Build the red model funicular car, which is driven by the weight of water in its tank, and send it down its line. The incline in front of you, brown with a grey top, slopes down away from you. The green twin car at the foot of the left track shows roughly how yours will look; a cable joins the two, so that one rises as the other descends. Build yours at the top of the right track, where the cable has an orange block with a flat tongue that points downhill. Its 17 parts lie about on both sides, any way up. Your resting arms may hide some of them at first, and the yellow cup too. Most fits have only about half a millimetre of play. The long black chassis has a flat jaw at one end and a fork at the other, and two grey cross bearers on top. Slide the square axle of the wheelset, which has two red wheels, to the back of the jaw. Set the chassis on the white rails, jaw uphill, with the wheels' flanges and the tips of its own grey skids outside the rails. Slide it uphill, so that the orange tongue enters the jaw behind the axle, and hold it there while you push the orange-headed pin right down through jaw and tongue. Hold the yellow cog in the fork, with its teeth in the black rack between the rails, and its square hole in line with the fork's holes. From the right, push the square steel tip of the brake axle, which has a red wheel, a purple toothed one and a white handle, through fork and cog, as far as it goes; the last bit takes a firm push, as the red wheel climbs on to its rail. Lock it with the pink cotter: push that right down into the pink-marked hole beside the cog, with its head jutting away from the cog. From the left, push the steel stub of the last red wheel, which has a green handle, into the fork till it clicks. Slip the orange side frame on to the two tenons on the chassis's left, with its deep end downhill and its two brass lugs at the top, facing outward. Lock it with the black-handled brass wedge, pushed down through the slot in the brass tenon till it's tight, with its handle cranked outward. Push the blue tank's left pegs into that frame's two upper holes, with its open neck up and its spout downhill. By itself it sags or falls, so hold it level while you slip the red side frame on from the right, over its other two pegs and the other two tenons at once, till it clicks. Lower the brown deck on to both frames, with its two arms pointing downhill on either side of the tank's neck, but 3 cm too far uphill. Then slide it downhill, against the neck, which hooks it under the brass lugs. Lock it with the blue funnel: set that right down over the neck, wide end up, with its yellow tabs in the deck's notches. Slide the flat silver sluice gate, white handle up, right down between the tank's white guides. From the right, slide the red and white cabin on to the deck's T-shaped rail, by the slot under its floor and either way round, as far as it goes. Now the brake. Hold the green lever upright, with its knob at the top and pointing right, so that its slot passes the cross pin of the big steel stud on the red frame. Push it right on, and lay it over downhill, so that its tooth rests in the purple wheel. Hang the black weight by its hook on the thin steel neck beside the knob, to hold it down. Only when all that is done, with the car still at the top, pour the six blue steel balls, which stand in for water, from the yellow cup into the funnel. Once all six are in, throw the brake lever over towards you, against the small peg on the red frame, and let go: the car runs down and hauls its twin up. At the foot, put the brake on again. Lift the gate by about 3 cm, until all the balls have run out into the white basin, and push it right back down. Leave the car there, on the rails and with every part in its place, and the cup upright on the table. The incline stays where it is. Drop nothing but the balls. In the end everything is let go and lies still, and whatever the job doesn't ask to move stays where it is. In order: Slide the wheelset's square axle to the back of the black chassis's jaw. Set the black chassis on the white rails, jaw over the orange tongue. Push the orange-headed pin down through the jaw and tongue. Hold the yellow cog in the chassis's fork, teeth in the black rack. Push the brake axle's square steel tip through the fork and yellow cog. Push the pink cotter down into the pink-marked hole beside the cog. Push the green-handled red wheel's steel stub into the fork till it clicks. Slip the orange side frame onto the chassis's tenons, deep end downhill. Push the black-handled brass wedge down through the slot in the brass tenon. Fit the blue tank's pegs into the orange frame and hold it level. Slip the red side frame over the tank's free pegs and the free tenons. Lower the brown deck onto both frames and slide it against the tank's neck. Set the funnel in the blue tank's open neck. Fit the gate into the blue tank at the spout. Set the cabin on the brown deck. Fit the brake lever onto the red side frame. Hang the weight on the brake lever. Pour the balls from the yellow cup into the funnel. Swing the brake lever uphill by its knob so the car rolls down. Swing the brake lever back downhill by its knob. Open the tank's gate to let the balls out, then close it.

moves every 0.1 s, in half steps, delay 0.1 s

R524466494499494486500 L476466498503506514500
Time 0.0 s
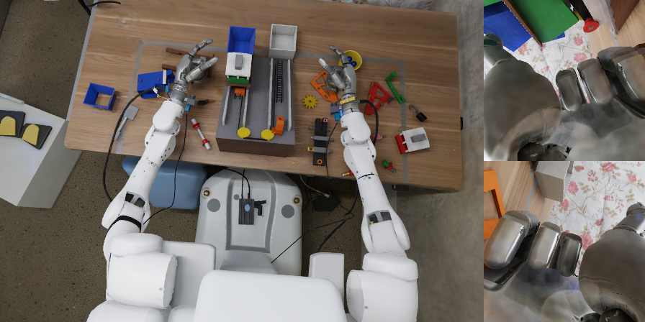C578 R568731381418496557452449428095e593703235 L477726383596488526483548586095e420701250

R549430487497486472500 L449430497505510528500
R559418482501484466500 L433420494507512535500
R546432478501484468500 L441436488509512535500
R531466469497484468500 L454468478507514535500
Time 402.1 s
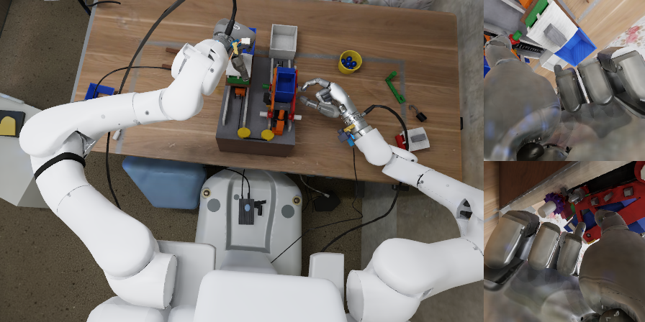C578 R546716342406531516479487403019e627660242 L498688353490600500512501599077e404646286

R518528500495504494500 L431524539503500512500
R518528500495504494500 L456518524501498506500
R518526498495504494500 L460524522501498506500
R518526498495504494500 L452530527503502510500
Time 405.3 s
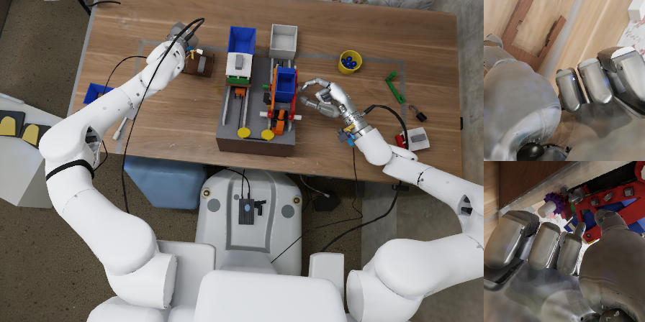C578 R545716342406531516479487403019e626658244 L446742393447584512519498598092e406659284

R520528498495504494500 L528528499
R518528498495504494500 L524526498
R518528498495504494500 L518520498
R520528498493504495500 L514514499
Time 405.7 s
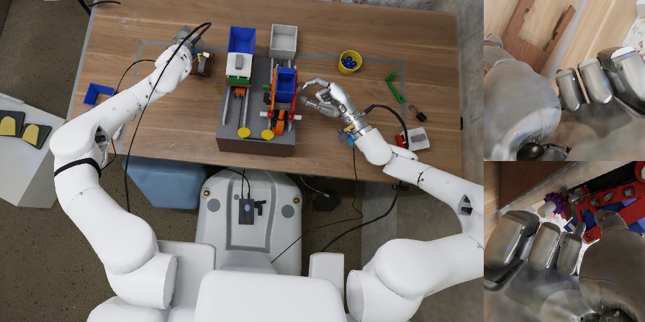C578 R545716342406531516479487403019e626658244 L450747393447584512519498598092e409662285

R520528498494504497500 L512512501
R520528498496504496500 L512512501
R518528498495504494500 L512512501
R518528498495504494500 L512512499
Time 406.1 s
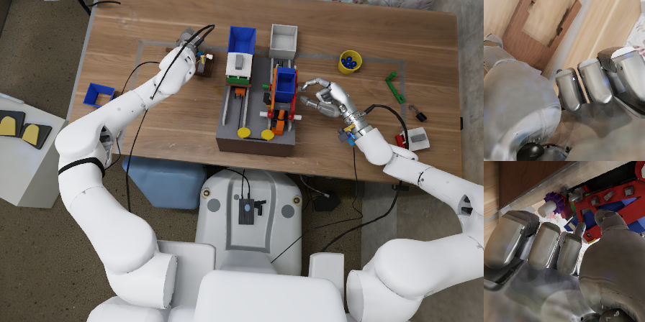C578 R546716342406531516479487403019e626658244 L452749393447584512519498598092e411663286

R518526498495504494500 L508508499
R518526498495504494500 L504504500
R518528500495504494500
R520528500495504494500
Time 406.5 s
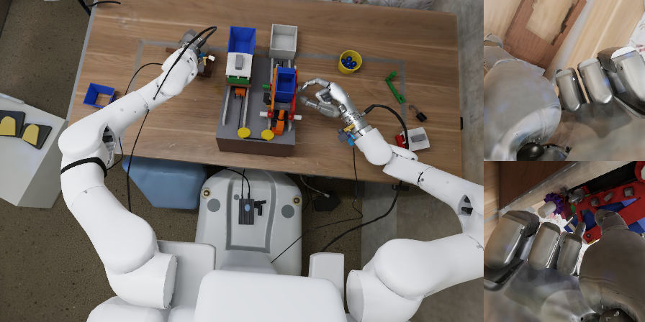C578 R545716342406531516479487403019e626658244 L453750392447584512519498598092e412664286

R520528498496504496500
R518526498496504496500
R518528498495504494500
R518528500495506494500
R518526498495504494500
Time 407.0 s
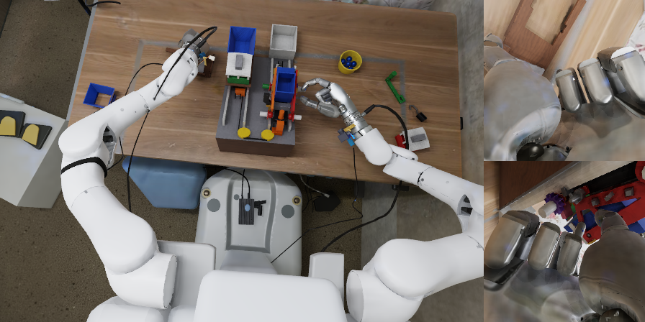C578 R546716342406531516479487403019e626658244 L453750393447584512519498598092e412664286

R518526498495504494500
R518528498495504494500
R518526498496504496500
R520526498496504496500
R520528498495504494500
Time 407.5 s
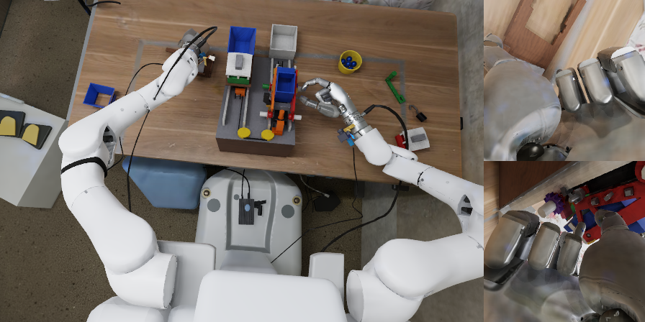C578 R545716342406531516479487403019e626658244 L453750393447584512519498598092e412664286

R518528500493504495500
R518528500493504495500
R518526498495504494500
R520528498495504494500
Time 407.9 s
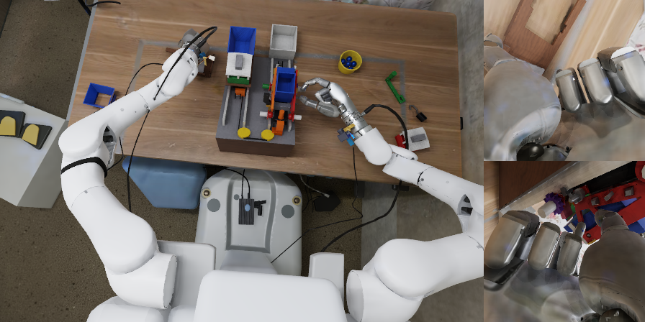C578 R545716342406531516479487403019e626658245 L453750393447584512519498598092e412664286

R520528498495504494500
R520528498496504496500 L494512503498500502500
R520528498496504496500 L488520503496500502500
R518528498495504494500 L488520501
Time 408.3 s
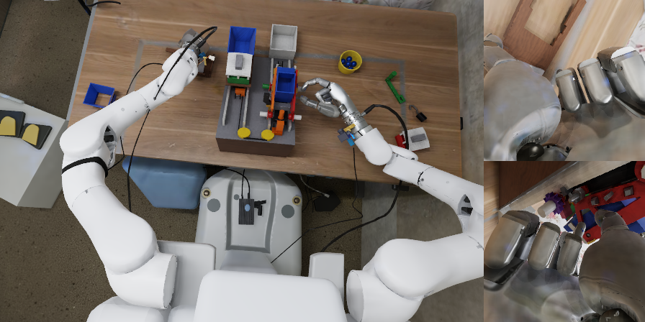C578 R545716342406531516480487403019e626658244 L453752393447584511519499598092e413664286

R518528500495506494500 L490516501496500498500
R518526500495504494500 L492516501
R518526498495504494500 L490514501496500500500
R520526498495504494500 L492514501
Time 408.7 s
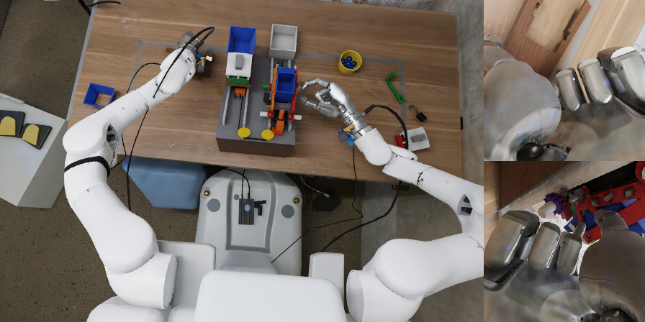C578 R545716342406531516479487403019e626658245 L450755393447584510519501598092e414665287

R520526500496504496500 L496510500
R520528498496504496500 L498506500
R518528498493504495500 L498506498
R518528498493504495500 L498508498
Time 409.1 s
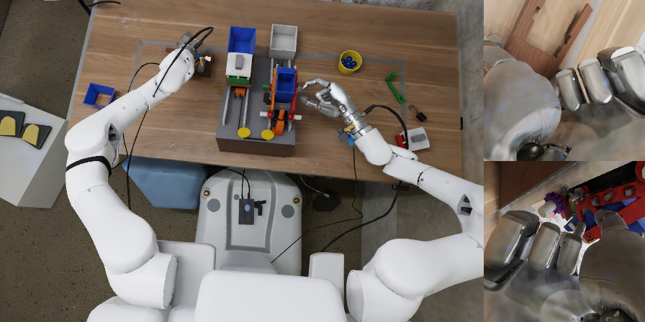C578 R545716342406531516479487403019e626658245 L449756394446584509519502598092e414665287

R518526498495504494500 L498508498
R520528498495504494500 L500506498
R520528498495504494500 L502504498
R520528500496504496500
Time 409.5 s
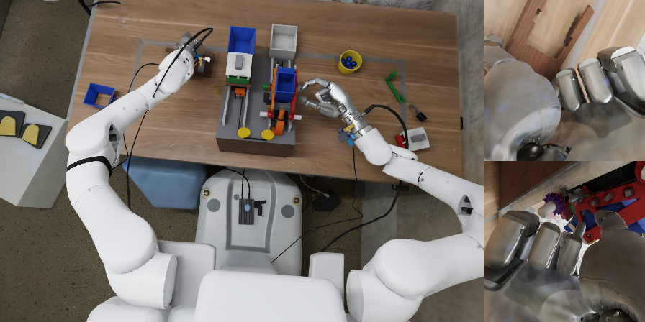C578 R545716342406531516479487403019e626658244 L449757394446584509519502598092e415666287

R520528500496504496500
R518528498495504494500
R518526498495504494500
R518526498495504494500
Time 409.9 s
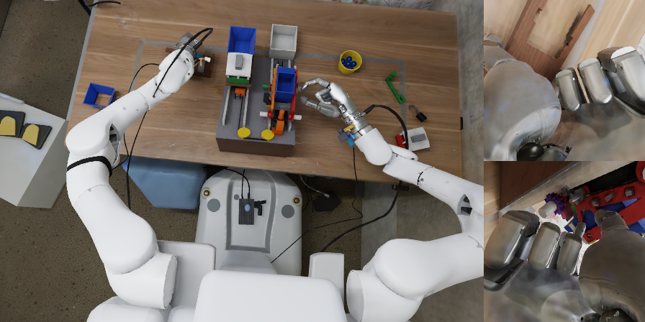C578 R545716342406531516480487403019e626658245 L449757394446584509519502598092e415666287

R520526500495506494500
R520526500495506494500
R518526498496504496500
R518526498496504496500
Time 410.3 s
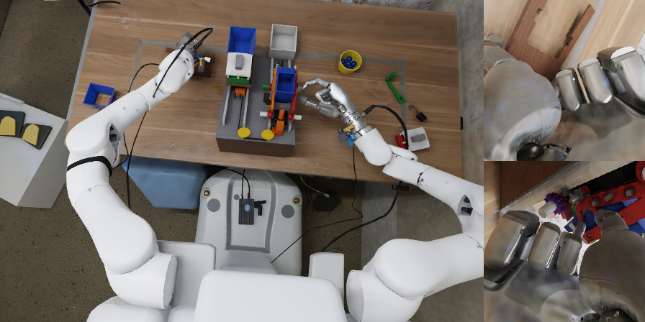C578 R545716342406531516479487403019e626658244 L449757394446584509519502598092e415666287

R518528498495504494500
R518528498495504494500
R518528498495504494500
R520526500495504494500 L500500500498500500460
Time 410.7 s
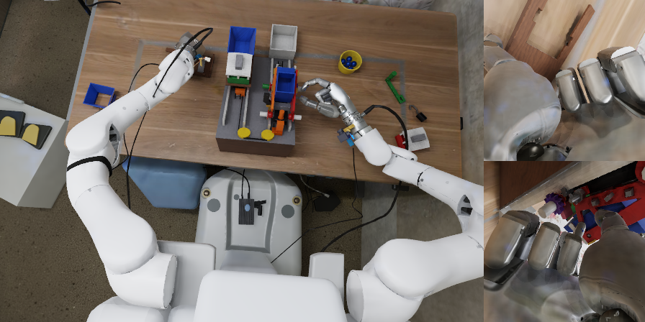C578 R545716342406531516479487403019e626658244 L449757394446584509519502598092e415666287

R518526500495504494500 L500500500498500500460
R518526498495504494500 L498500500500500500460
R520526498494504497500 L498500500500500500460
R520526498496504496500 L498500500500500500460
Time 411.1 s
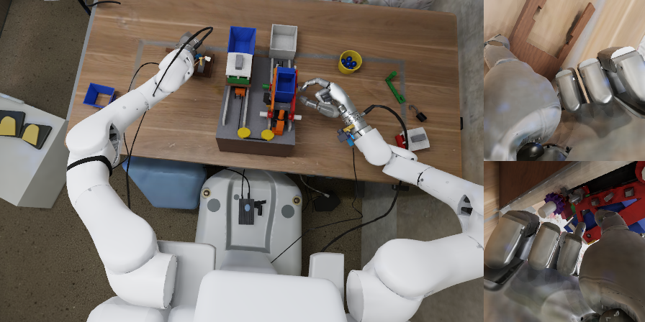C578 R545716342406531516479487403019e626658244 L449757394447584509520502598079e415665287

R520528498495504494500 L498486500
R520530498495504494500 L498470500
R518528498495504494500 L498458502
R518528498495504494500 L495448511
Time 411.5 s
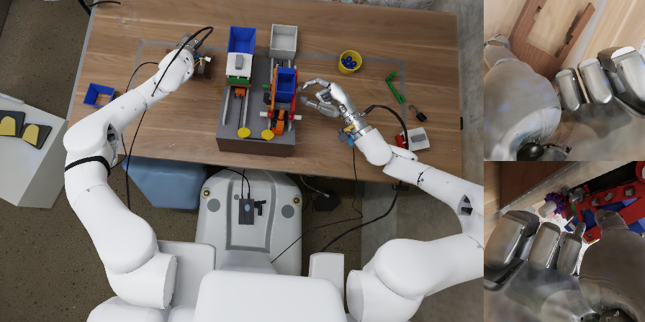C578 R546716342406531516479487403019e626658244 L450756392447584507520504598079e414664287

R518528498495504494500 L495462513
R518526498495504494500 L495478511
R518526498495504494500 L497488508
R514520499 L497490508
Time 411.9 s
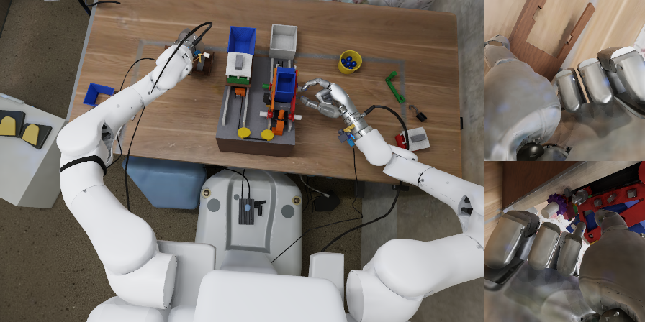C578 R546717342407532516478487403019e626658244 L450751393447584508520504598079e412662287

R512518499 L497490508
R512518499 L497490508
R512518499 L497490508
R512518499 L497490508
R508514499 L497490506
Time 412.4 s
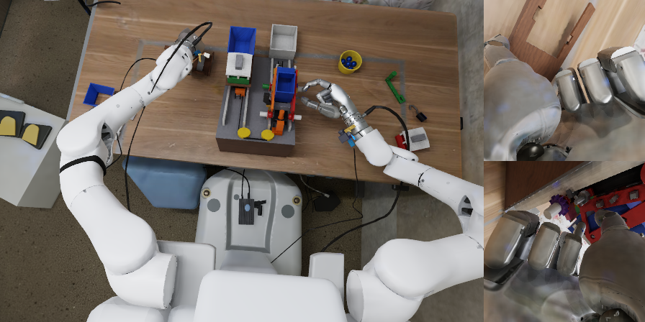C578 R547719342407533517478486403019e626658244 L449751393447584508520503598079e412662287

R506508499 L496494504
R504504500 L498496502
R504502500 L498498502
R504502500 L498498502
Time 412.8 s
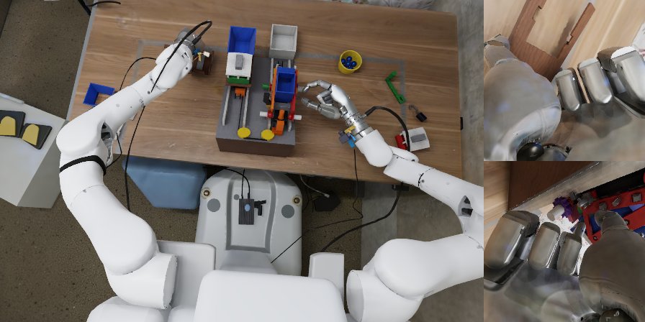C578 R547719342407533517477486404019e626658244 L449751393447584508520503598079e412662287

L498498502
L496498502
L496498502
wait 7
R505486506490500503505 L486474501
R509472511480500504505 L470448501
R511458515478500506500 L460430504
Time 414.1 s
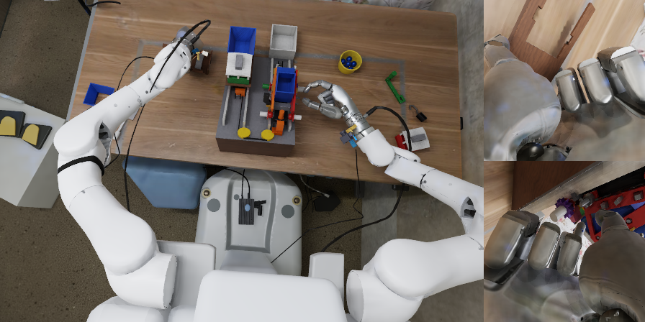C578 R549718343407534515477478405022e628656242 L446746393446584508520503598079e410660286

R503464512488500503500 L474450504
R503474512488500503506 L485448495500506498490
R505480512480498504506 L490442483498512498490
R511476515478500504500 L482426484500512500490
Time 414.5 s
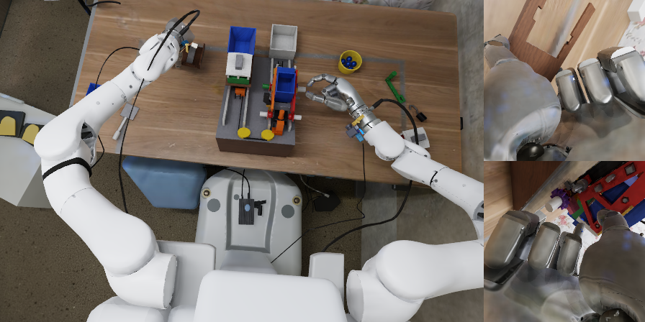C578 R550714345406533511478467408026e629651240 L442737393447584509522503597079e404655284

R507478511488500503500 L487446491
R505488512488500503505 L504452482500510500490
R507504513482500504505 L517448466498518498490
R512504517478500504500 L521434462498522498490
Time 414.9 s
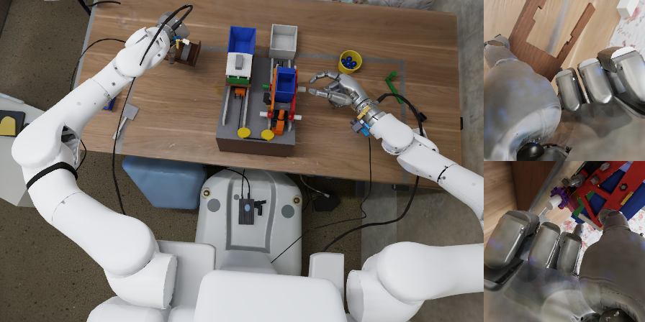C578 R552713346405531507479455413030e630648239 L441727389448584513529504596079e399650280

R507500515486500503500 L510450479500514498490
R507510515488500503505 L518456476500516498490
R507528515482498504505 L528456461498522500490
R514538517478500504500 L536446456498526498490
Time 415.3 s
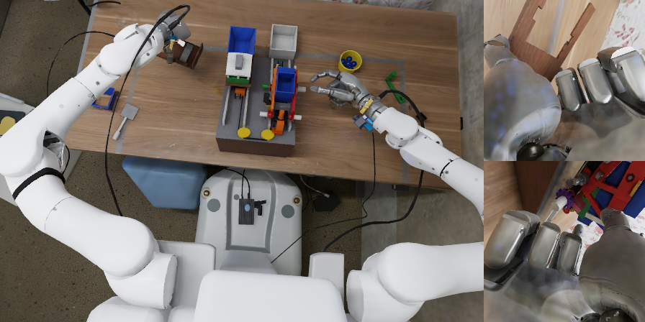C578 R554715349404529503480444420034e630647241 L444717383451585518541504591079e394645276

R509522515486500501500 L524460474500516498490
R509530515486500501500e491498529 L523462472500516500490
R510544517482500504500e486504540 L534460459498522500490
R515560515478500502500 L544452454498528498490
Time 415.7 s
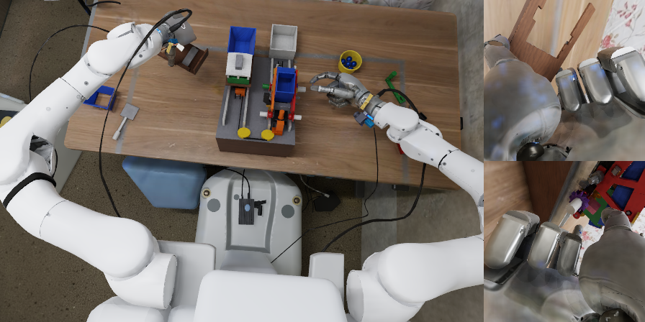C578 R555722351404526499482434427035e628647246 L449709376454586524553505585079e391641273

R513540509486500501500 L526466473500516498490
R507516505 L526468473500516498490
R502504502 L534466461498522498490e495498490
L546456453500526498490e495496492
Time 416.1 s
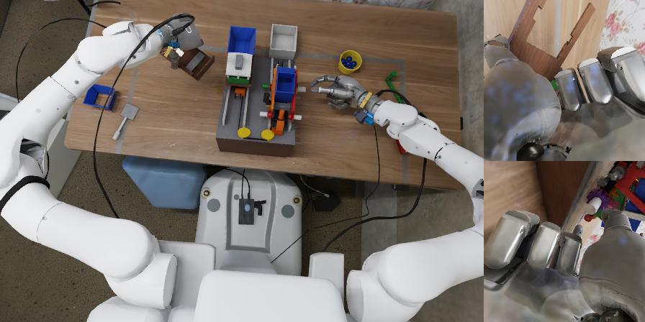C578 R557728353403525497483428433035e626649250 L455702370459586529564505577079e390638271

L546460453500526498490
L547466449498526500490
L548462451498526500490
L550460453498528498490
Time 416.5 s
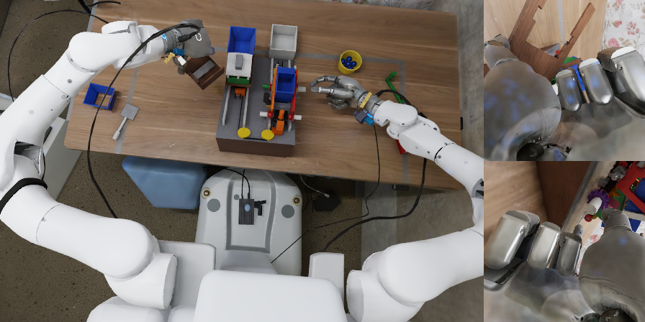C578 R557728353403525497483428433035e626649250 L465694359466587535578505562079e389637270

L552462453498528498490
L552464453500526498490
L554464453500526498490
L556466451498528498490
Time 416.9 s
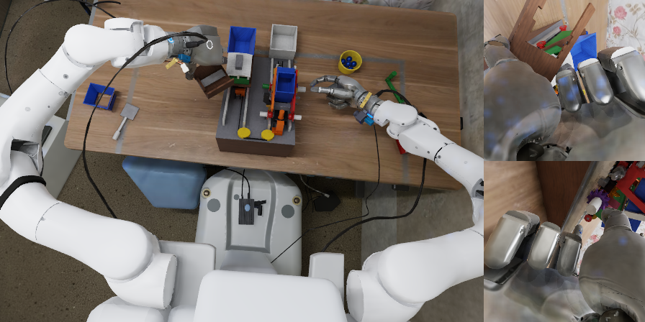C578 R557728353403525497483428433035e626649250 L473688351473588539587505549079e390635272

L556468451498528500490e516504523
L556470453500528500490e516506525
Re499490506 L558476452498528498490
Re499490506 L557478448498528498490
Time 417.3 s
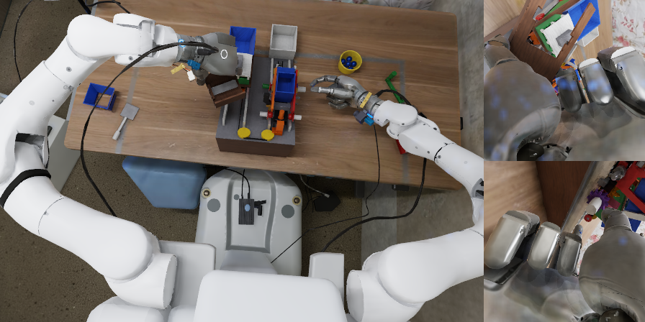C578 R557728353403525497483428433035e626649250 L484681342481588543594505533079e393635276

L535486471500516498490
L537486470500516500490
L548486459498522500490
L563482448498528498490
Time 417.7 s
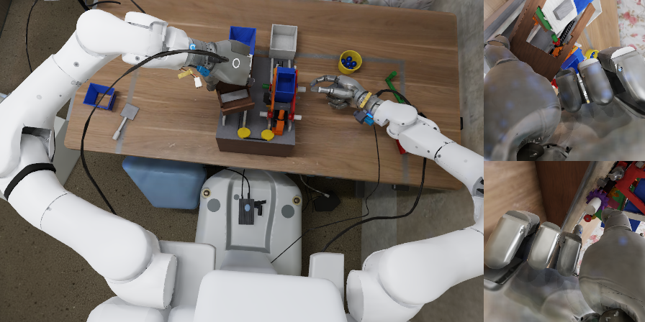C578 R557728353403525497483428433035e626648251 L492678335487589544598504520079e395634279

L539490468498518498490
L541496468498516500490
L551502461498520500490
L566500450498526498490
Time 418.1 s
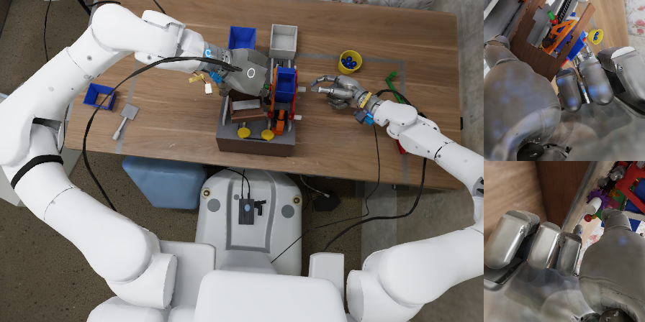C578 R557728353403525497483428433035e626648251 L501676329494589545600504507079e400633284

L545502464498518500490
L544514472498514500490
L554528473498514500490
L565538464496516500490e545534532
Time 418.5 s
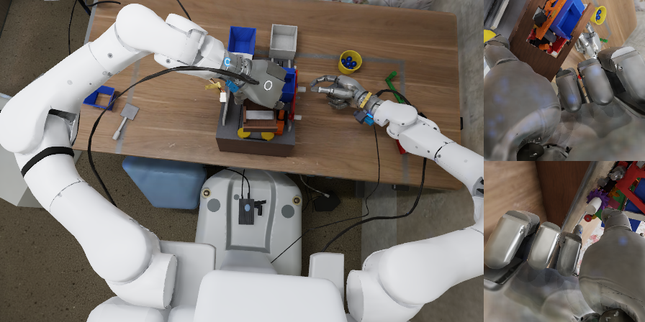C578 R557728353403525497483428433035e626648251 L510677323499589545600503495079e405635289

L544528472496510500490e532530521
L536536481498506498490
Re499490506 L535546491
Re499490506 L537550482
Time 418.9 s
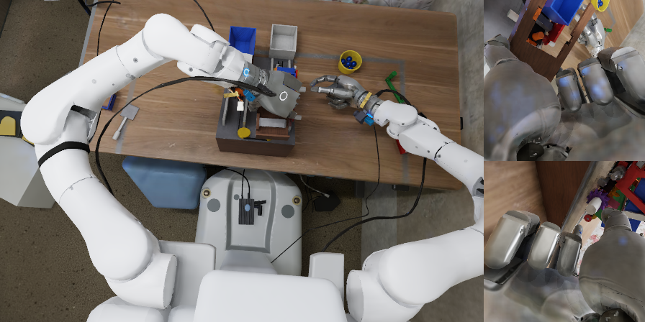C578 R557728353403525497483428433035e626648251 L520684320502589545599503490079e411640293

L530542481
L523532486
L517530486496504500490
L511526489
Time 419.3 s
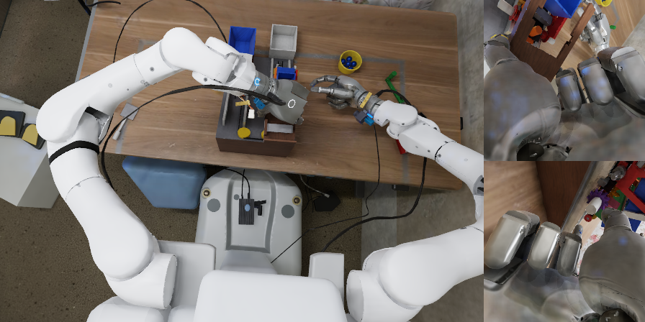C578 R557728353403525497483428433035e626647252 L524690318503589545599502489079e414644294

L507524491
L505522493
L505520493
L505520491
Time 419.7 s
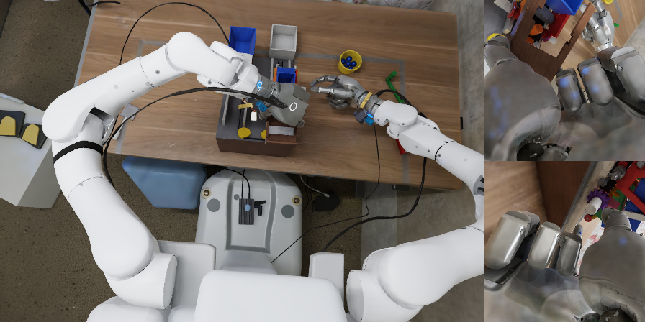C578 R557728353403525497483428433035e626647252 L525693318503590544599503488079e415646294

L505520491
L505516491
L505510491
L503504494
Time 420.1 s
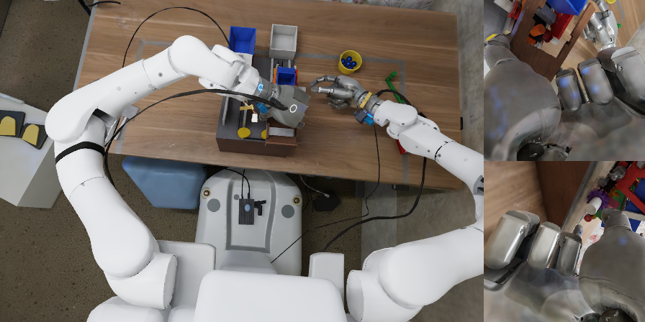C578 R557728353403525497483428433035e626647252 L526696318503590544599503488079e416648294

L501504494
L501504494
L501504494
L501504494
L501504494
L502502496
L502502496
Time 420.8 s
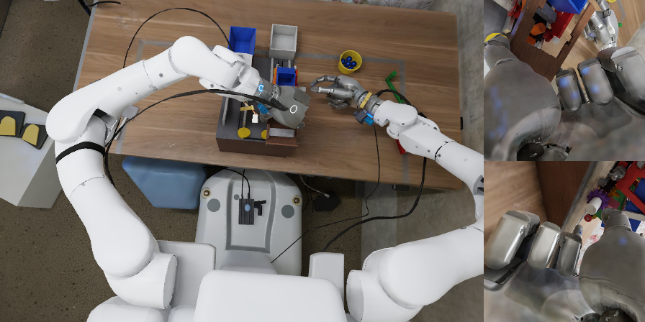C578 R557728353403525497483428433035e626647252 L526696318503590544599503488079e416648294

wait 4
L500502500
L502504502500502502490
L502504504498504502490
L501504506
L501500508
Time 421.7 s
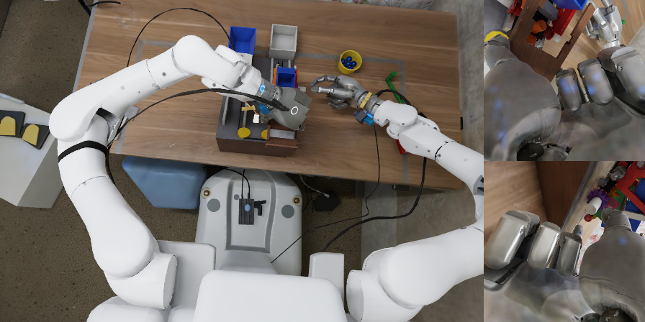C578 R557728353403525497483428433035e626647252 L526697317503591542599503486079e417648295

L500498504
hold
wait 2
L498500504
L498500504
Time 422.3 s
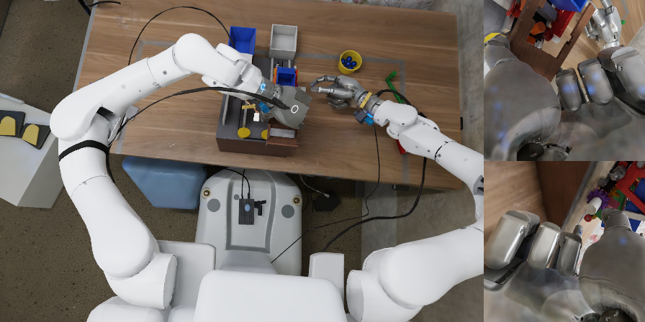C578 R557728353403525497483428433035e626647252 L527697318503591542599503486079e417648295

L498500504
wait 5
L500498502
hold
hold
hold
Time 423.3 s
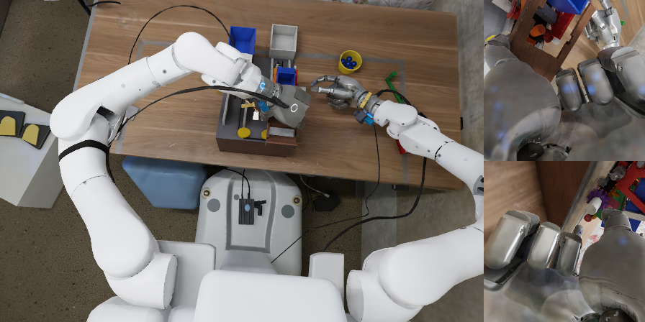C578 R557728353403525497483428433035e626647252 L526697318503590543599503486079e418648295

L502506500
L502512500
L500516498
L500516498
L500510498
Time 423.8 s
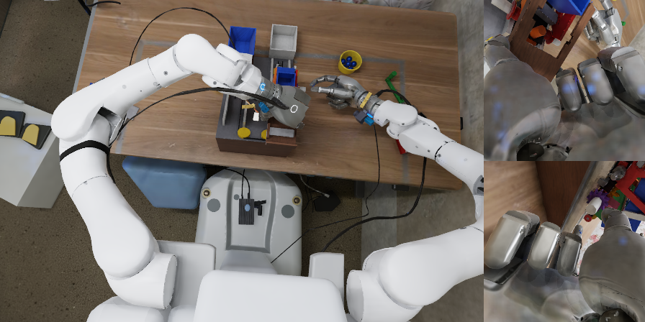C578 R557728353403525497483428433035e626647252 L526699319503590543599503486079e418649295

L500506498
hold
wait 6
L501502506
L501504512
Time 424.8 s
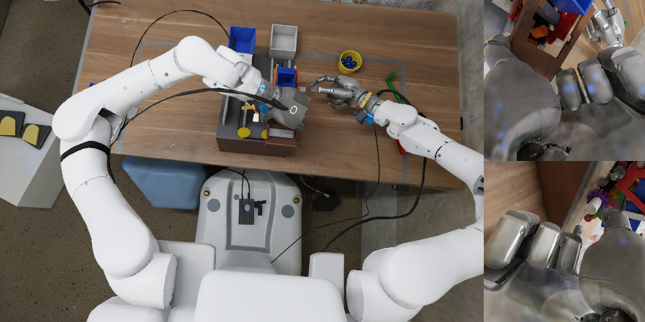C578 R557728353403525497483428433035e626647252 L526700319503590543599503486079e418650295

L502504520
L504502522
L504500524
L504498522
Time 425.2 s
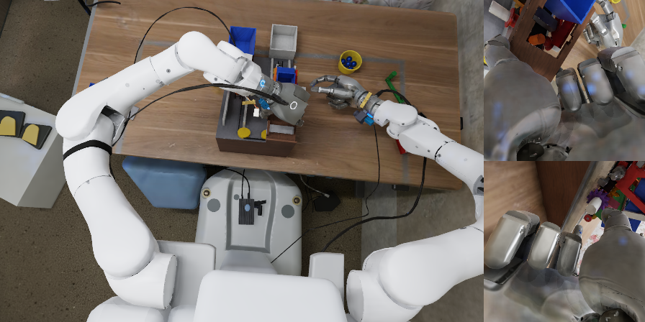C578 R557728353403525497483428433035e626647252 L527701322503591542599503486079e419650296

L504496520500500502490
L503496512
L503498512
L501500512
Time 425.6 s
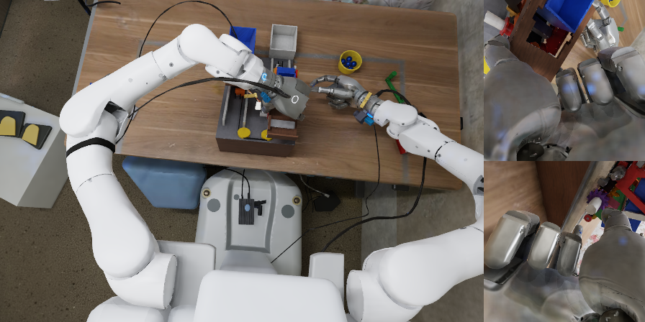C578 R557728353403525497483428433035e626647252 L528701325502591542599504486079e422649297

L501498514
L501498514498502502490
L501498510
L501500506
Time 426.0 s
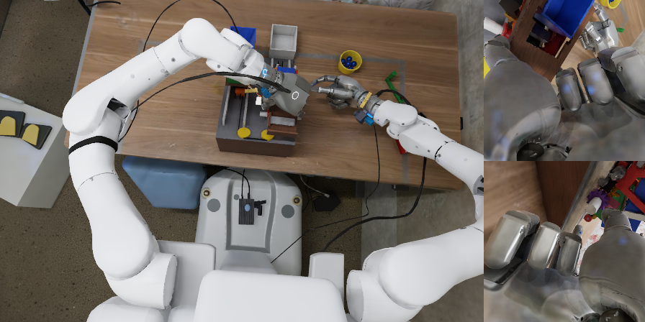C578 R557728353403525497483428433035e626647252 L528701328502591542599504486079e423648298

hold
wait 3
L500502498498500498490
L500506498
L500512498498502498490
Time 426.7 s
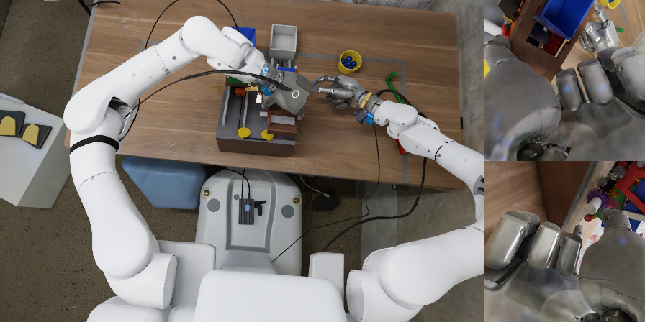C578 R557728353403525497483428433035e626647252 L528701328502591541599504485079e424648298

L498516498
L500516498
L500512498e494494499
L500512496e494490499
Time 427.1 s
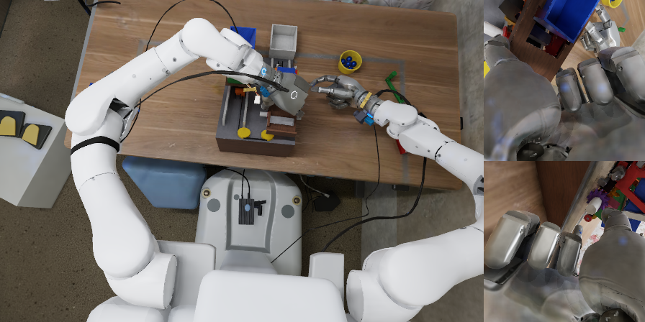C578 R557728353403525497483428433035e626647252 L528703328503591541599503485079e424649298

L498508496
L498504498
L498502498
hold
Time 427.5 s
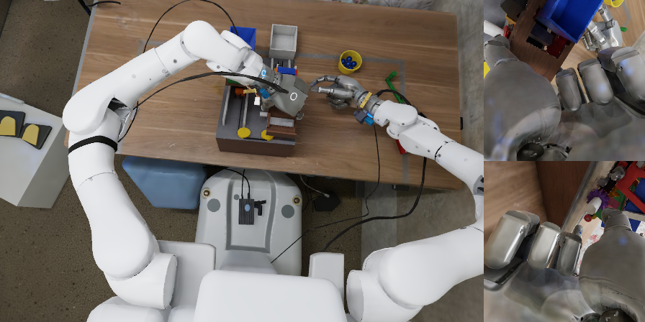C578 R557728353403525497483428433035e626647252 L528704328503591541599503485079e423648298

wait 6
R486502499
R476506500500502500500
R474508496
R477508494
R482508496
